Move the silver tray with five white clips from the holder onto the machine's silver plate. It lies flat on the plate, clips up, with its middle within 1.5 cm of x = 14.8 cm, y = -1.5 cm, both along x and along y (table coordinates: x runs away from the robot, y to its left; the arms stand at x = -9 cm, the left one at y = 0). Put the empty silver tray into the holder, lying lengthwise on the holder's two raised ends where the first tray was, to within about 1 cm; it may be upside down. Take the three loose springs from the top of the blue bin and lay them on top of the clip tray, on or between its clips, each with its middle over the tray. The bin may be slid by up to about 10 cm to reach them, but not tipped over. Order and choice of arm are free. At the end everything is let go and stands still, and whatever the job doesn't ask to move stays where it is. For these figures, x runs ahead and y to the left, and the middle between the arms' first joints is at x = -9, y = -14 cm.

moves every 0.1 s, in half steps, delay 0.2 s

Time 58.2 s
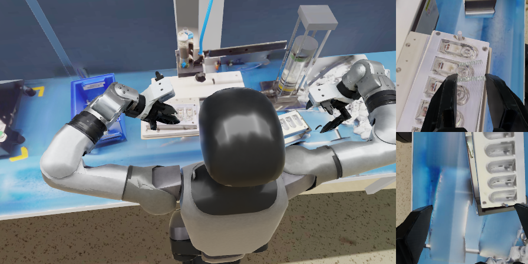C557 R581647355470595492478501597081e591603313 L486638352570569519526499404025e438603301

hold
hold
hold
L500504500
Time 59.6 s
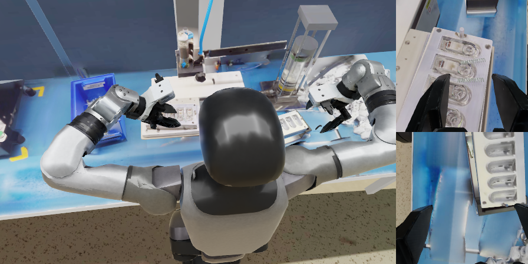C557 R581647355470595492478501597081e591603313 L486640352570569519527499404040e437604301

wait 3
L494476502
L488454501
L460454502504484494500
L436468501507470488500
L448490499504476492500
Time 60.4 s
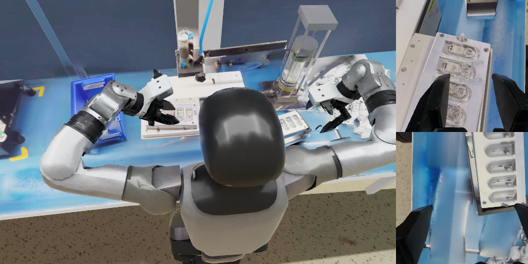C557 R581647355470595492478501597081e591603313 L484634353571567522529501404040e437606299

L444500497502474498500
L434498499504468494500
L418496500509460488500
L414498500509458490500
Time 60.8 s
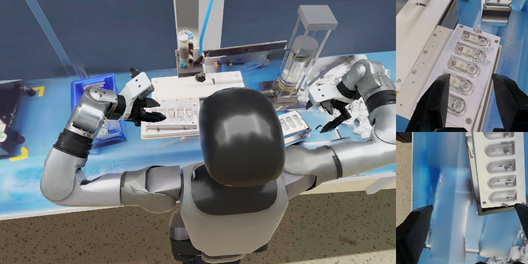C557 R581647355470595492478501597081e591603313 L473632353571560538547501412040e434618295

L416496502508458492500
L418496506508458492500
L419500512506458492500
L423504516502456494500
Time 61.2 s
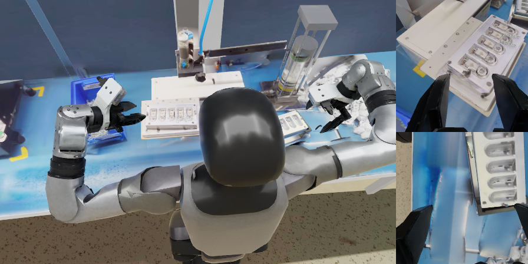C557 R581647355470595492478501597081e591603313 L458631353562552558568501427040e434627290

L429508524500456498500
L432512529498454498500
L436516535496454500500
L440524539492454500500
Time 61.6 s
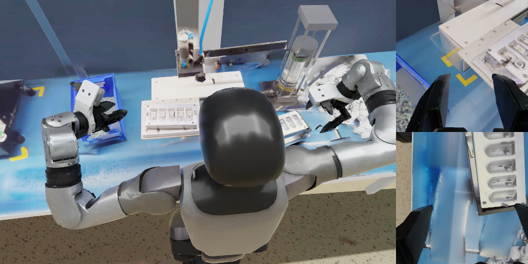C557 R581647355470595492478501597081e591603313 L445631357546548575585500448040e434630289

L446526541490456499500
L450528541488458501500
L450530539488458501500
L448532539486456503500
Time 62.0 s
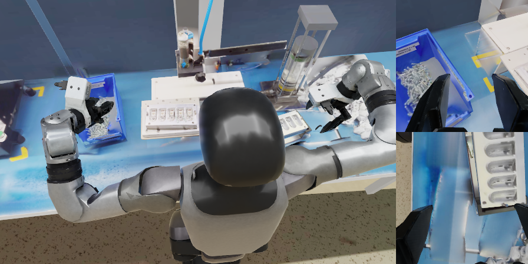C557 R581647355470595492478501597081e591603313 L433634365523549584597498475040e434632294

L448532539486456501500e500492536
L450536537486456501500e500490536
L454540536484458499500
L458538536486460499500
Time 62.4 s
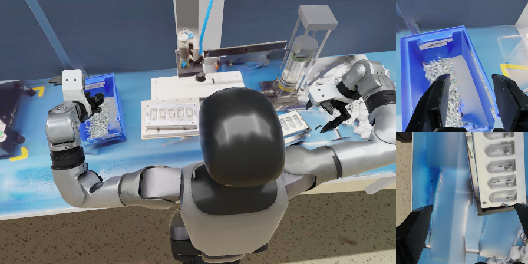C557 R581647355470595492478501597081e591603313 L423638372498555584600498503040e435632302

L463556526478460499500
L467568518474460497500
L478576509470464494500
L484580503470468494500e514510533
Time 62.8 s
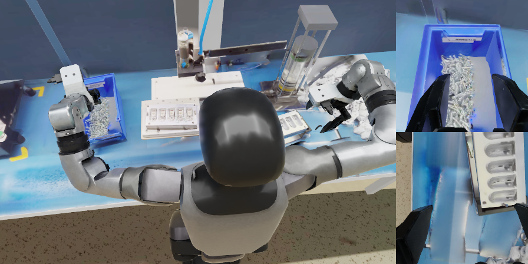C557 R581647355470595492478501597081e591603313 L417646379479561576596497529040e436633310

L492554498478480499500e503500510
L498544500484484497500
L500538502486486495500
L500538504486486495500
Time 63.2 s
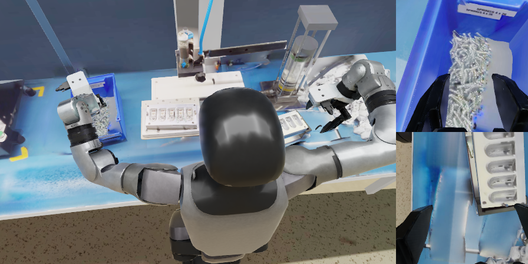C557 R581647355470595492478501597081e591603313 L414658378471573562590499544040e439635316

L498532502488488497500
L498526502490490499500
L496518502492492500500
L498512504494494502500e498490504
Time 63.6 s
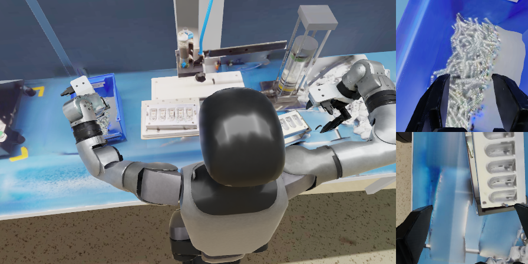C557 R581647355470595492478501597081e591603313 L415665378469579553586498552040e441636318

L498508502496496502500e498490502
L502508504496498500500
L502508504
L502508504496498502500
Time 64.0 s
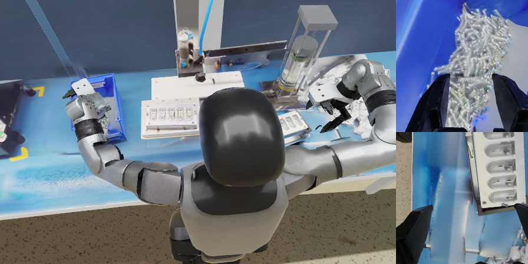C557 R581647355470595492478501597081e591603313 L414668378468582548583499556040e441636320

L500506506498498502500
L498502504
L498496504
L502492506
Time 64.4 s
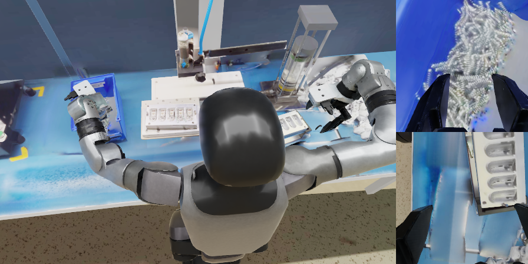C557 R581647355470595492478501597081e591603313 L414671378468583545582500558040e442636320

L502492506
L502492506
L502492506
L502492506
L500492504
L500494502
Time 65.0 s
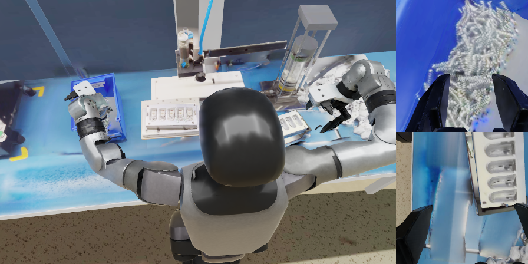C557 R581647355470595492478501597081e591603313 L414670378468583546582501557040e442636321

hold
hold
hold
hold
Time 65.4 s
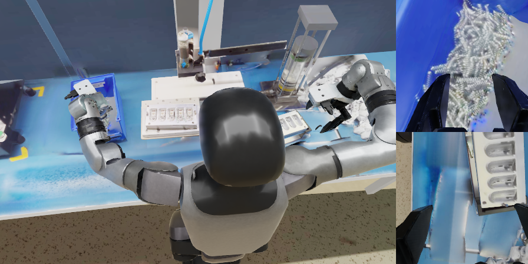C557 R581647355470595492478501597081e591603313 L414670379467582546582501557040e442636320

L498508498500498500500
L498516496
L498520496
L500518498
L502516500
L502518498
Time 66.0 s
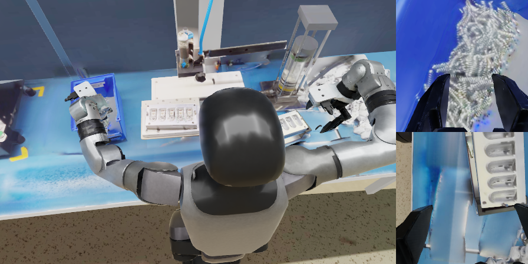C557 R581647355470595492478501597081e591603313 L414671378467582546582501557040e442637320

L502520498
L500520498
L500520498
L500516496496498500495
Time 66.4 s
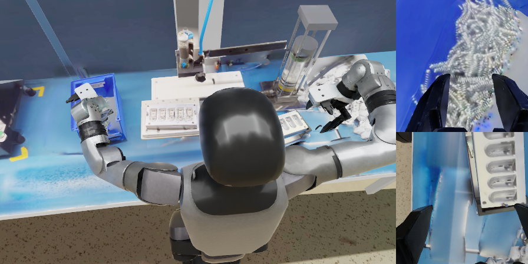C557 R581647355470595492478501597081e591603313 L414673378467582547582500557040e442638319

L500512498498498500495
L500510498498498500495
L500506498498500500495
L500508496498500500495
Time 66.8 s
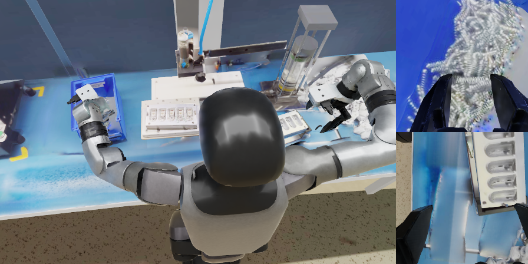C557 R581647355470595492478501597081e591603313 L414674378467582547582500558034e442638319

L500508496498500500495
L498504498498500500495
L500502500500500500495
L500502500500500500495
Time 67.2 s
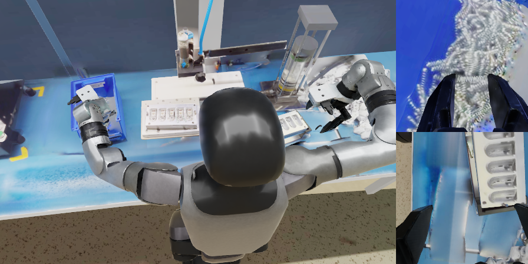C557 R581647355470595492478501597081e591603313 L414675378466582546582501558027e442638319

L500500500500500500495
L500500500500500500495
L500500500500500500495
L500500500500500500508
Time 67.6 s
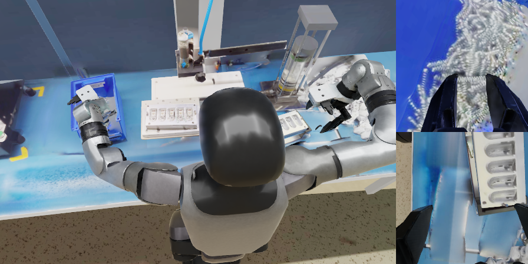C557 R581647355470595492478501597081e591603313 L414675378466582546582501558025e442638319

hold
hold
hold
L500478500
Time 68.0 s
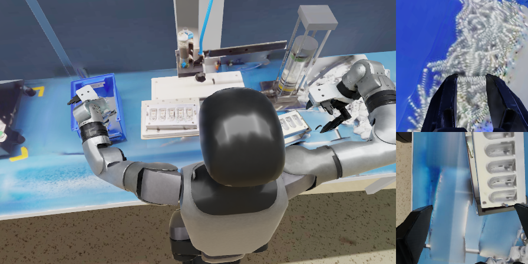C557 R581647355470595492478501597081e591603313 L414675378466582546582501558025e442638319

L502456500
L504430500510512503500
L504414500520522507500
L506408502527530511500
L512408505531534512500
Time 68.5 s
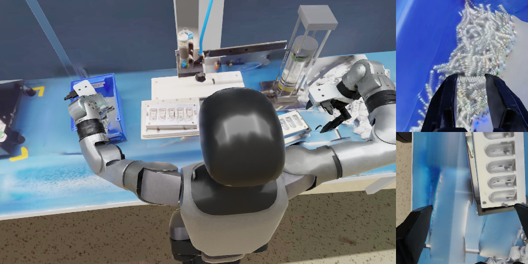C557 R581647355470595492478501597081e591603313 L413666377466580550584502554025e440635318

L514412503531534512500
L518412501532534510500
L524420495528536507500
L527428487526538505500e483468443
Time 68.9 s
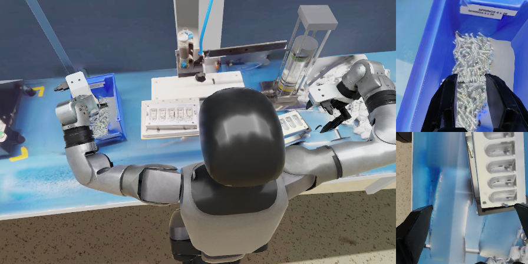C557 R581647355470595492478501597081e591603313 L415652377474568569593500536025e436632309

L537438480522542503500e487474441
L545442476520544501500
L550448473518544499500
L548450466516542501500
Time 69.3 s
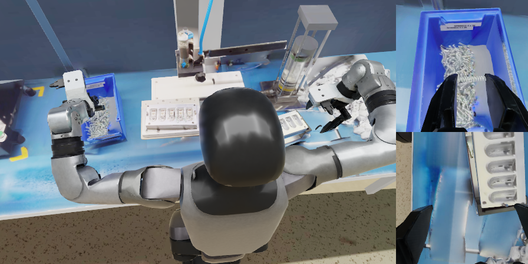C557 R581647355470595492478501597081e591603313 L423644372495560580600498508025e434628299

L548454464516542501500
L550460463514544501500
L548464460514544499500
L548464460512542501500
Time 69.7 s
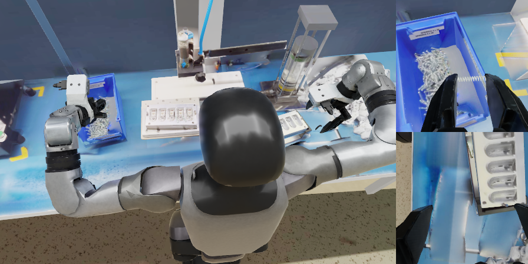C557 R581647355470595492478501597081e591603313 L432639366518555581598497481025e434628292

L548466460512542501500
L550468461510542501500
L550474465508542500500
L554478467506544502500
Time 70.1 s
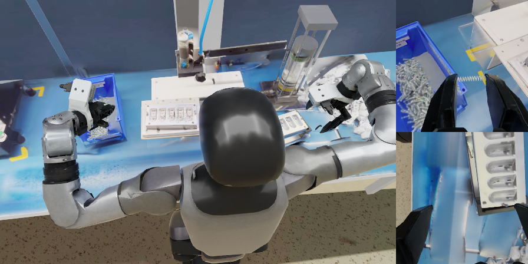C557 R581647355470595492478501597081e591603313 L442634359540551576589498455025e434628287

L555484473502544504500
L557486477500544508500
L559492483495542510500
L561500485493540510500
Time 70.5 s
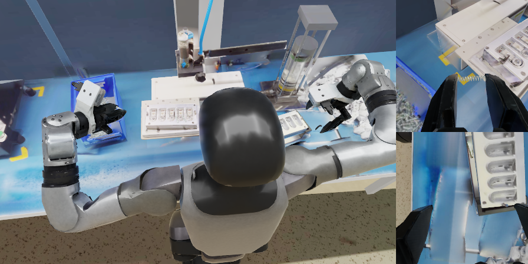C557 R581647355470595492478501597081e591603313 L451631355556551565576500435025e434626287

L563502491491540510500
L566502495491542510500
L564502497489540511500
L562504497489538509500
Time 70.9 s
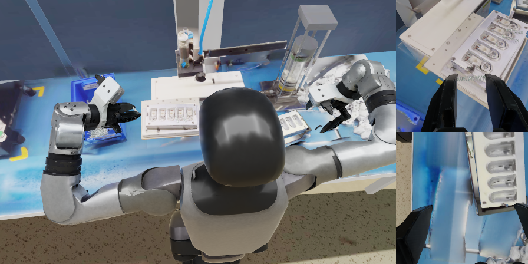C557 R581647355470595492478501597081e591603313 L465632353567560544553503415025e434619291

L540502498492524506500
L534502500494520502500
L532500502496518502500
L534500504496520504500
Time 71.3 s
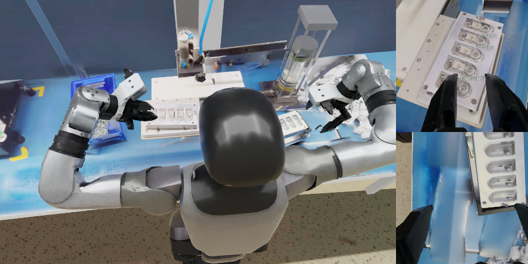C557 R581647355470595492478501597081e591603313 L472633352569566529538501407025e434612296

L526498505498514500500
L516502507498506498500
L508508506
L506510506
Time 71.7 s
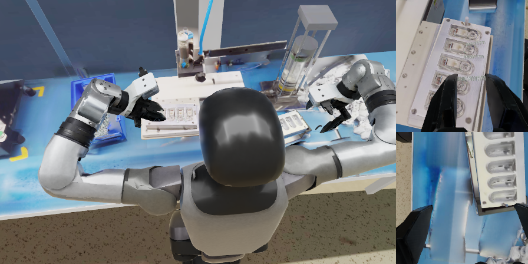C557 R581647355470595492478501597081e591603313 L478634351570569519527499404025e436607298

L506508506
L504506506
L504506506500498498500
L504506504
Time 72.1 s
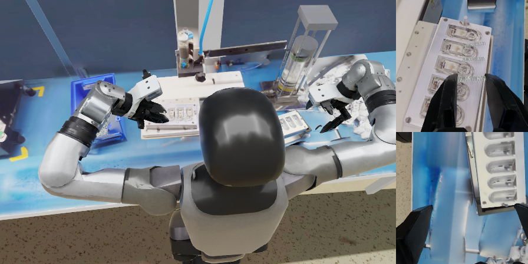C557 R581647355470595492478501597081e591603313 L479636352570569519527499404025e436607299

L504504504
L502500506
L498498506
L498496506
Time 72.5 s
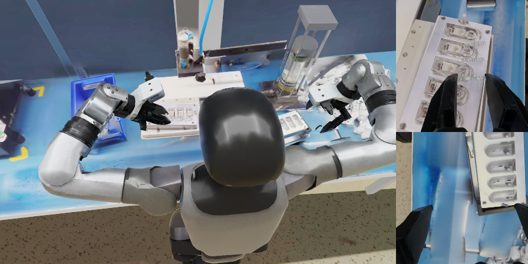C557 R581647355470595492478501597081e591603313 L480638351570569518526499403025e436607299

L498494506
L498494506
L498494506
L498496504
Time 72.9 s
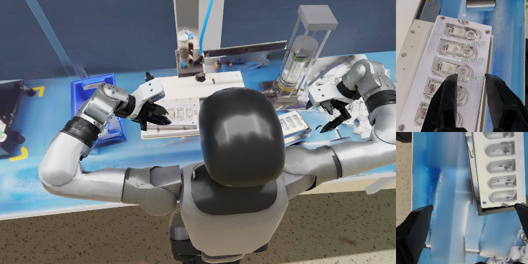C557 R581647355470595492478501597081e591603313 L480638352570569518527499404025e436607299

L498498502
hold
hold
hold
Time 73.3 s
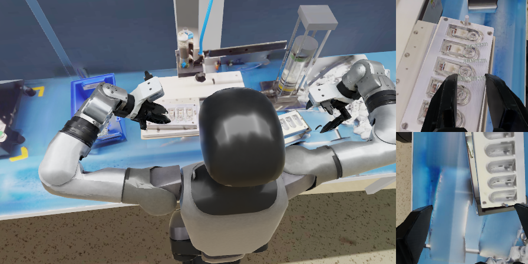C557 R581647355470595492478501597081e591603313 L480637352570569519527499404025e436607299

L500504502
L500510502
L500512502
L500512500
L500510498500502500515
L500506498500502500515
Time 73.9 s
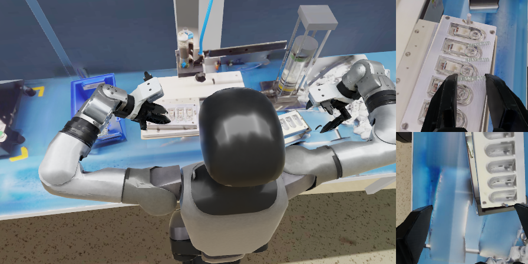C557 R581647355470595492478501597081e591603313 L480639353570568520528499404025e436607299

L500504498500502502509
L500504498
L500504498
hold
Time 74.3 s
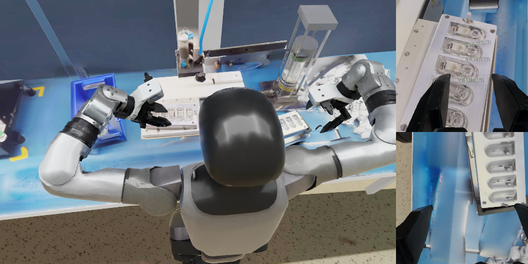C557 R581647355470595492478501597081e591603313 L480639352571568520527499404040e436607299

hold
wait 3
L496476500
L490454499
L456434492502492498500
